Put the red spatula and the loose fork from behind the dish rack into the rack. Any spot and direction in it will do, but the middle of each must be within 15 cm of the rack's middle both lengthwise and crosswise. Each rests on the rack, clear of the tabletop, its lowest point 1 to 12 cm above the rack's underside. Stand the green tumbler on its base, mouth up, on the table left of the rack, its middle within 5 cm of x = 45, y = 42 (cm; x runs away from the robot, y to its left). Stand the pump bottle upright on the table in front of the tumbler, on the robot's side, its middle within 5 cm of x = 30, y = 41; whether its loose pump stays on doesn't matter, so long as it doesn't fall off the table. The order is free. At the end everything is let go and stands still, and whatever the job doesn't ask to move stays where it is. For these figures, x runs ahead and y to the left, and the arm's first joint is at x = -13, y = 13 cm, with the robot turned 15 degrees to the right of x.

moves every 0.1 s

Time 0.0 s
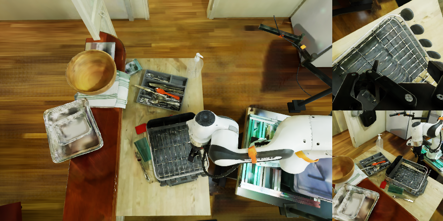C573 R540750266503596472453477415084e653652271

R488500503500497501484
R477500507500494503484
R455501513500486506478
R436501519499480508487
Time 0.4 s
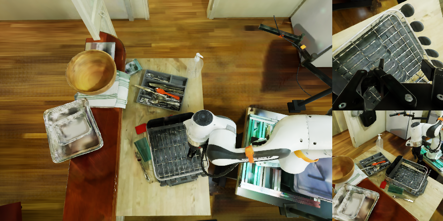C573 R535749267501596472460475412063e648652272

R419502524499475509491
R408504528498472510500
R405506529498470510500
R406507529497470509500
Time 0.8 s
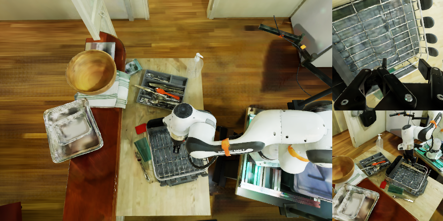C573 R513750273497596471487471405057e630656276

R412510527496471508500
R417512525495473507500
R423517522494475506500
R427521519494477506500
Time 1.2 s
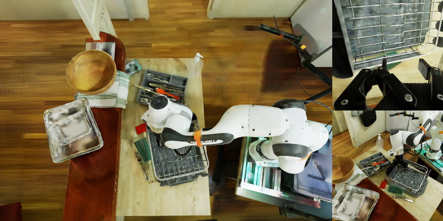C573 R492755280498595468514469406057e609667281

R435524515494481505500
R442526512494484504500
R449529511494486504500
R453530510494488503500
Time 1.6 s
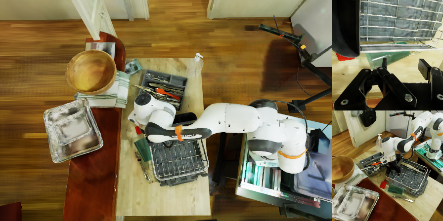C573 R478765284500594465529466411057e594681286

R458533510495490503500
R462535509496492503500
R469532508497494503500
R474528507497495502500
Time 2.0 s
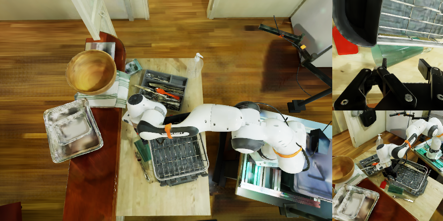C573 R469777286501592462536464414057e585695289

R482515505498496502500
R487504504499497501500
R492496504
R494492504
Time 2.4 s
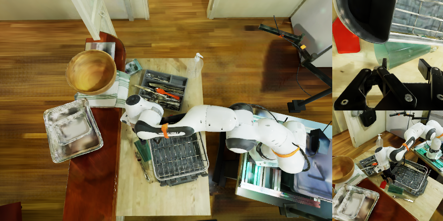C573 R466781286501592461537463415057e582701290

R496492504
R497494504
R498497503
R498500503
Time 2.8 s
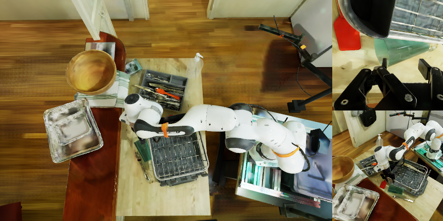C573 R465779287501592461538463415057e581702290

R499501501
hold
hold
hold
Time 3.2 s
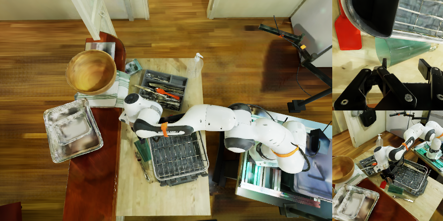C573 R465779287501592461539463415057e581704290

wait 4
R501511499498496501500
R501522498496492503500
R501532494496493502500
R500537490496496502500
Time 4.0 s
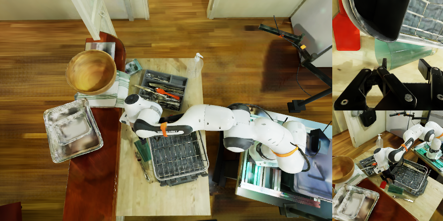C573 R466784286503591459544462419057e580705291

R498534488497499502500
R497528487
R498517490
R498508494
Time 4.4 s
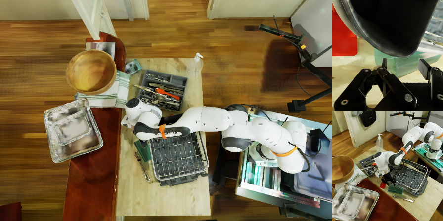C573 R466792284504591458546461420057e579708291

R498503496500501501460
R498502497500501501460
R498502497500501501460
R498502497500501501460
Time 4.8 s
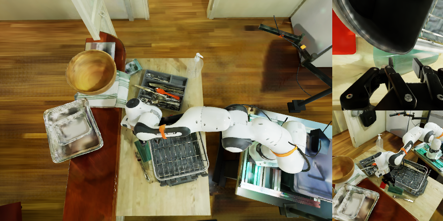C573 R465791283503590457546460420036e579708291

R500505499500501501463
R501507501501501500466
R501507501501501500466
R501507501501501500466
R501507501
R501507501
R501507501
R501507501
R500497499
R500487496
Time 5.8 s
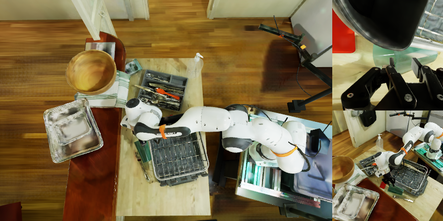C573 R465790282503590457546461420033e579708290

R500477494
R501469493503502500490
R503458489508502500470
R506449485512503499473
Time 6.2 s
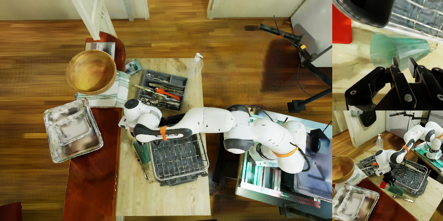C573 R463783280501591459547464419019e580704288

R510445471517501499478
R513442458520500500484
R500500500500500500490
R500500500500500500494
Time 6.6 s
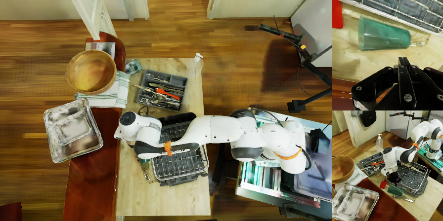C573 R463770270500595470549474417000e583696281

R499513517497502499500
R498508514
R497499503
R496495497
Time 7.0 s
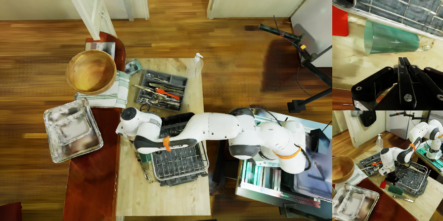C573 R464775275501595469547472416001e582698283

R496494496
R496494496
R497495497
R498497499
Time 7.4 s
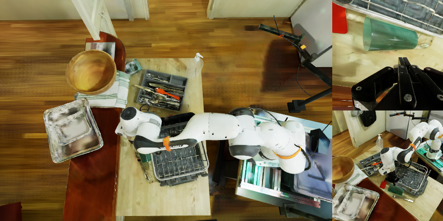C573 R463773274500595468547472416001e582698283

hold
hold
hold
hold
R502507509498502498515
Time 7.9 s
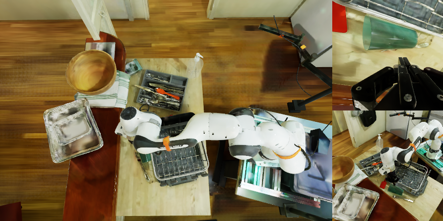C573 R463773273500595468547472416001e582698283

R502511518496504496515
R503516527493506494530
R503519534491508493522
R502522535490509493535
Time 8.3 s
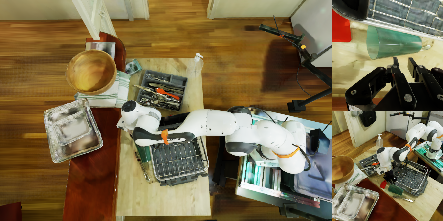C573 R464777281503593462541464416025e580703287

R501523533490510493530
R500523519492508495527
R499523506494507496519
R500520492496505497511
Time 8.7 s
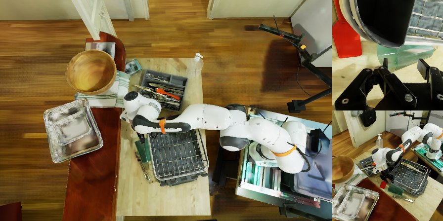C573 R466785288505589455534456417056e579712292

R501517483497504498500
R500514482499503499500
R501514483500503499500
R502514486500503499500
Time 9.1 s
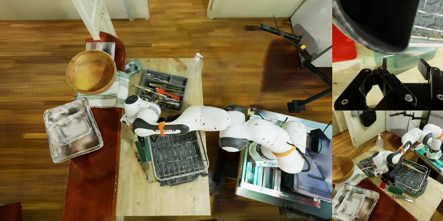C573 R465790284505588453534455418057e578713291

R503514488500503499500
R503510492500503499500
R503505495500503499500
R503501497500503499460
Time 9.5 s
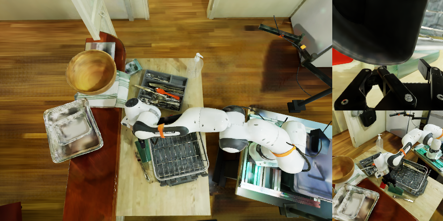C573 R465794282505588453534454418055e578713291

R503499497500503500460
R503499498500503499460
R504503500501503499460
R506507502502502498461
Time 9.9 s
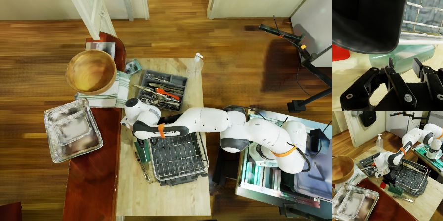C573 R465791280504588452533453418037e578712291

R506510503502501499463
R505510503502501499463
R505510503502500499463
R505510503
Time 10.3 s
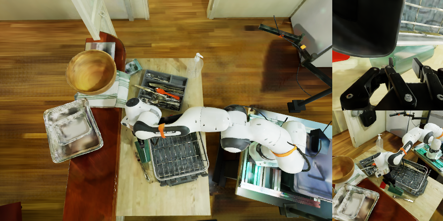C573 R465791280503588452532454417037e579710291

R505510503
R504510503
R504510503
R505503498
R506497492
R507491487
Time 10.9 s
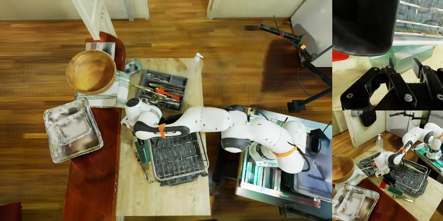C573 R465790279503588452532454417035e579709290

R507487482
R508485479502500498467
R508484476502500498469
R509483471502500498472
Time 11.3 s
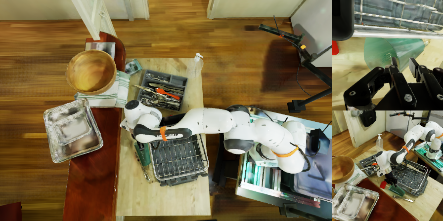C573 R465784274503588452532454417024e580704288

R510482467501500498475
R512483463501499498478
R513483461501499498481
R515484457502500499484
